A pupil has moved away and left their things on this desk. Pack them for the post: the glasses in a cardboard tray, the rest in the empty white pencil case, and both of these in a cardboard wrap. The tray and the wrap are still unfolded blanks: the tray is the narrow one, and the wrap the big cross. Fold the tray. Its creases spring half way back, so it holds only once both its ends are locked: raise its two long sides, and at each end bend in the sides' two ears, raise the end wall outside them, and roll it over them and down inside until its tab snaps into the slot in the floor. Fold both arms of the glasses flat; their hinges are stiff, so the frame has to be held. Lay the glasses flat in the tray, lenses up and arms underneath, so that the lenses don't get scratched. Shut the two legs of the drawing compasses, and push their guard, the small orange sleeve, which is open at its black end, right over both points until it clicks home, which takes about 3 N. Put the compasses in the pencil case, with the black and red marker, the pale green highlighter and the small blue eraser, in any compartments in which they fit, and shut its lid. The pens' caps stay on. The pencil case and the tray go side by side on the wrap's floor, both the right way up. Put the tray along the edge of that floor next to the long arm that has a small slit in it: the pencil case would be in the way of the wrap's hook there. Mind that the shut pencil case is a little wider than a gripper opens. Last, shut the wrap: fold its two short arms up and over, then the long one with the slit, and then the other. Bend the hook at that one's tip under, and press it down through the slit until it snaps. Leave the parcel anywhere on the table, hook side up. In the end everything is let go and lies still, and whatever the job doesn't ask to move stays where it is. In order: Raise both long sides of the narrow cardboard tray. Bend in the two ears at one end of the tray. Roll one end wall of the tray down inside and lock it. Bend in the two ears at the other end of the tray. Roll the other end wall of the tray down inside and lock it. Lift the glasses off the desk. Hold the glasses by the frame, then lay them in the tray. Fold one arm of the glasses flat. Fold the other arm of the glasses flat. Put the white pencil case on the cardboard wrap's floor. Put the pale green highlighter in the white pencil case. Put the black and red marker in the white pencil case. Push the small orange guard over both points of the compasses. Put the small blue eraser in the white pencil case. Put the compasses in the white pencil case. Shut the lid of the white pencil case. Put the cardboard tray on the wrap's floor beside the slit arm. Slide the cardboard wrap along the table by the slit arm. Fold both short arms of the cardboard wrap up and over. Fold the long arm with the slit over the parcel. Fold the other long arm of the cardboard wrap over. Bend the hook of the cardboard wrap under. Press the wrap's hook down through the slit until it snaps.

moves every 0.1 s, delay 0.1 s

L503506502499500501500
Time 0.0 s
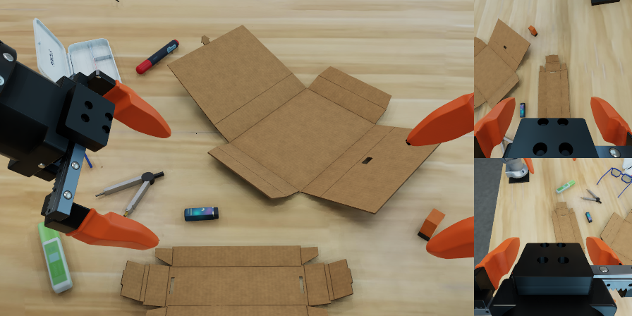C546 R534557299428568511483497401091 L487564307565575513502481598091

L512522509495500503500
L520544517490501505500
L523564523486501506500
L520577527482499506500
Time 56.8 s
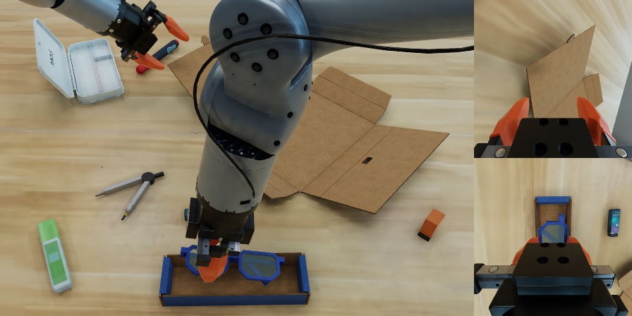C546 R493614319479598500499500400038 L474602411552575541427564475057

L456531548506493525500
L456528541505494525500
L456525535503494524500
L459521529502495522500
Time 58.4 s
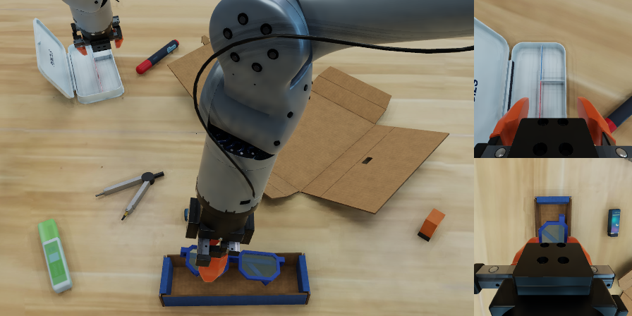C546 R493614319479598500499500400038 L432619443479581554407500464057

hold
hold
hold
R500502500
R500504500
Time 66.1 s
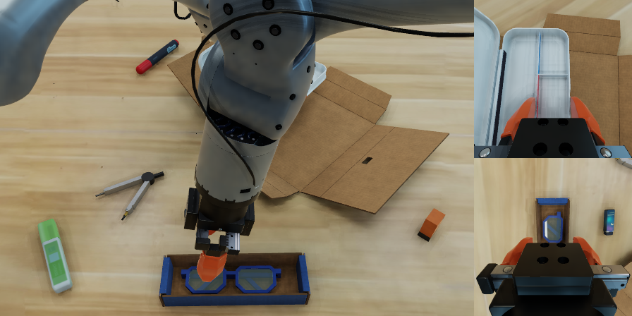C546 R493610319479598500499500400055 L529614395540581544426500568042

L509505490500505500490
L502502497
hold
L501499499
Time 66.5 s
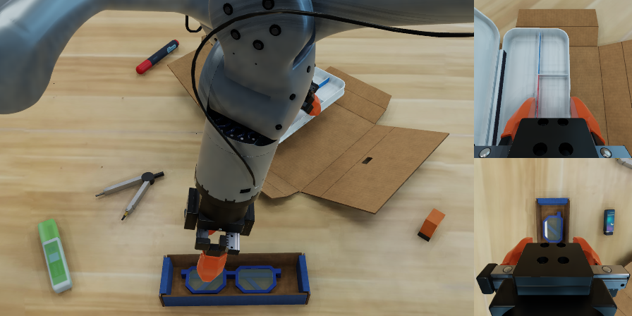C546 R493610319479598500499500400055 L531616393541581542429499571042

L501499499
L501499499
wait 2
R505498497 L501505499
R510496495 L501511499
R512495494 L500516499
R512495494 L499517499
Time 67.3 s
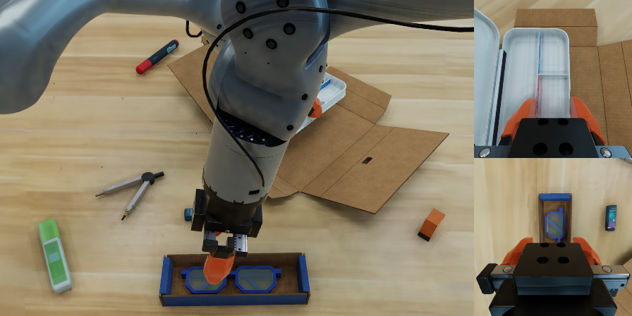C546 R496609317479598500499500400055 L532618392542580542429500571042

R513495494 L499517499
R513494495 L499517500
R509496496 L499513500
R508496496 L499509500
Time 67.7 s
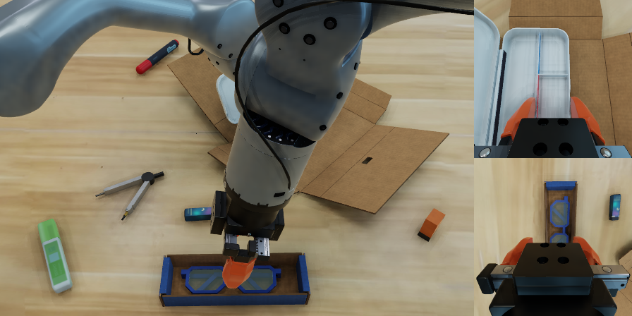C546 R501607315479598500499500400055 L531623392542581542429500571042

R511496495 L499506500
R512495494 L499506500
R512495494 L499506500
R511495495 L499506500
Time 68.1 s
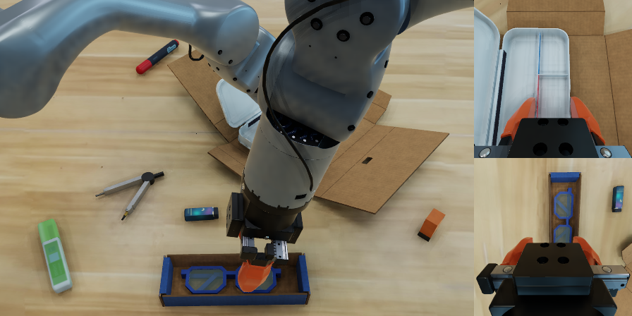C546 R505605313479598500499500400055 L532625392542581542429500571042

R510495495 L499506500
R509496496 L499505500
R505498498 L499504500
R502499499 L499504500
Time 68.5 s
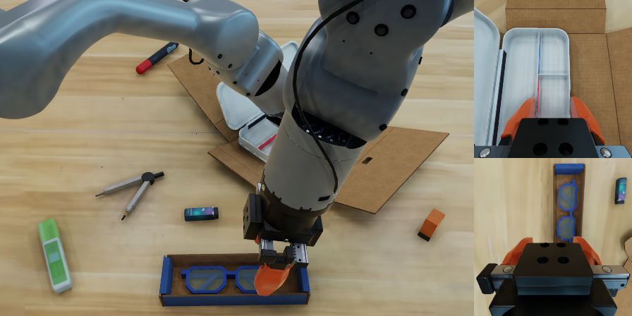C546 R509604311479598500499500400055 L531626392542581542429500571042

L499505501
L499505500500500501514
L499504500500500501511
L499503500499500500508
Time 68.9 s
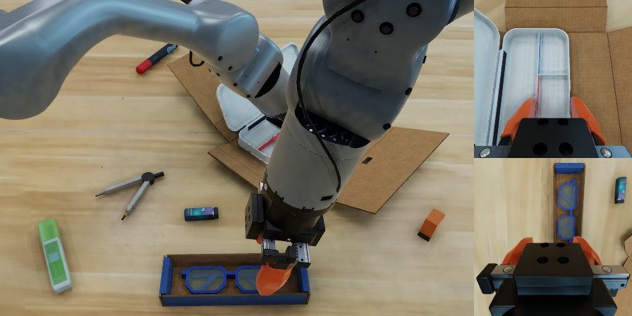C546 R509604311479598500499500400055 L531626392542581542429499571052

L499503500
L499503501
L499502501
L499497501
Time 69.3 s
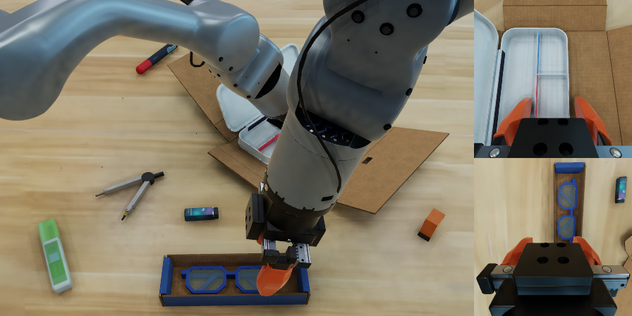C546 R509604311479598500499500400055 L532627392542581541430500571052

L499494501
L500492501
L500491501
L500491501
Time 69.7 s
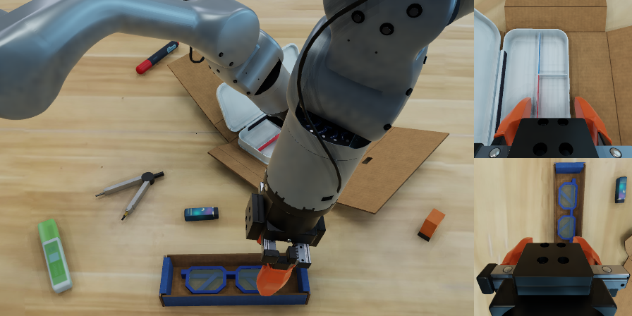C546 R509604311479598500499500400055 L531625392541581541430500571052

L500494501
L500495501501500500494
L500494500501500500494
L501493500
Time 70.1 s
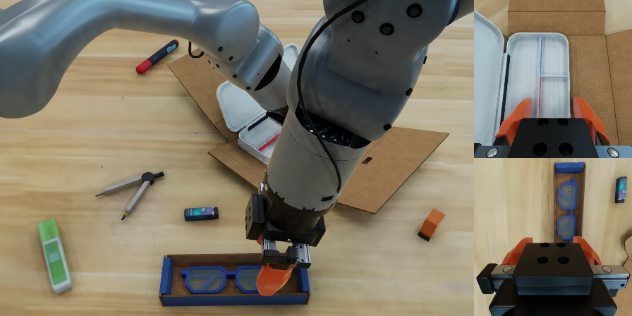C546 R509604311479598500499500400055 L531623392541581542429499571046

L501494499
L501493500
L501493499
L502493500
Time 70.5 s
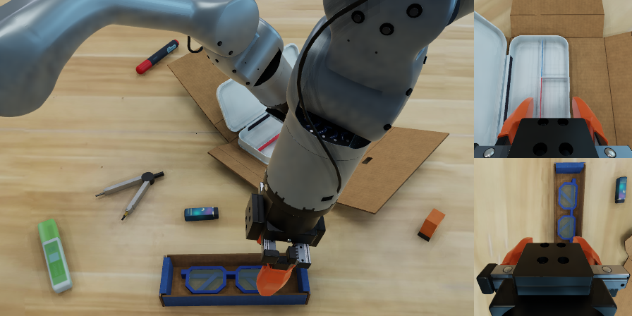C546 R509604311479598500499500400055 L531622392541581542429499571046

L502493500
L501493499
L501493499
L501495499
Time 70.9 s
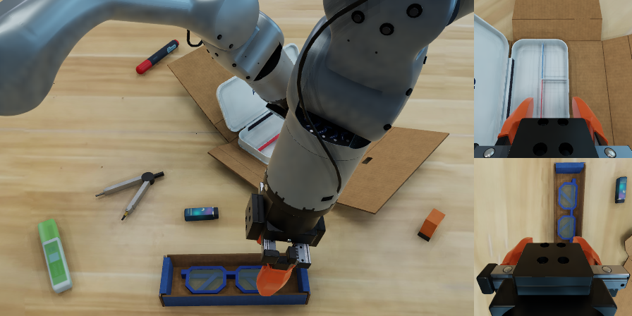C546 R509604311479598500499500400055 L531620392541581542429499571046

L502497500
L502498499
L501498499
hold
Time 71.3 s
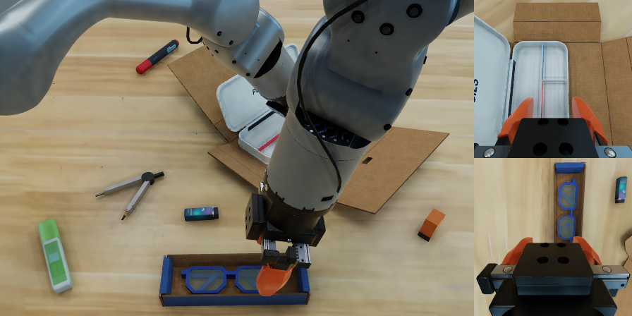C546 R509604311479598500499500400055 L531619392541581542429499571046

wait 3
L499500498499499500500
L494500495498497500500
L488500489496493500500
L482499484495490501500
L476499478494487501500
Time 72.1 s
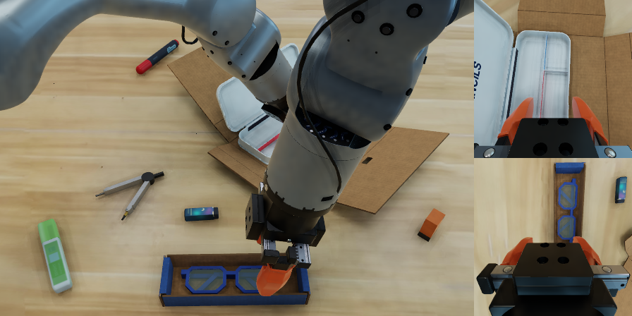C546 R509604311479598500499500400055 L526619388537583541423502564046

L469499474493484501500
L463498470493483502500
L458498466494481502500
L453498462494479502500
